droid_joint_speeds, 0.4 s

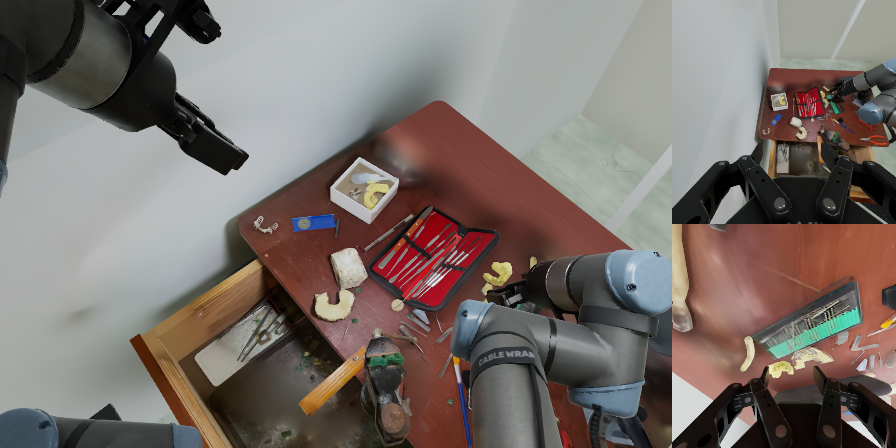R joints -56 -135 -80 -33 107 142, 701 96 43, 13 42 -90, -96 27 -1, 70. L joints -44 -53 -110 -85 71 41, 372 368 437, 48 2 -88, 2 -100 -1, 88. Camera 222 0 851, 35 41 -84, 76 -66 0

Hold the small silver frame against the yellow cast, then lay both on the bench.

[0.01, -0.02, 0.03, 0.02, -0.01, 0.03, 0.20, 0.00, 0.00, 0.00, 0.00, 0.00, 0.00, 0.00]
